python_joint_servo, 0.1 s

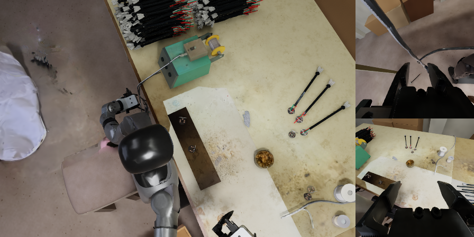R joints 66 -79 -127 -13 76 84 57, 169 -274 259, 74 31 -59, 37 -93 -2, 81. L joints 21 10 72 44 20 -49 -51, 25 364 -158, 75 21 -63, -3 -94 -34, 36. Camera 14 -166 1153, 11 27 -96, 93 -38 0
right.servo_j([1.152, -1.377, -2.224, -0.232, 1.323, 1.472, 1.001])
right.gripper.move(0.081)
left.servo_j([0.360, 0.167, 1.256, 0.775, 0.353, -0.855, -0.896])
left.gripper.move(0.036)

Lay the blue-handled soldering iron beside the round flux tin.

left.servo_j([0.325, 0.167, 1.245, 0.696, 0.374, -0.761, -0.898])
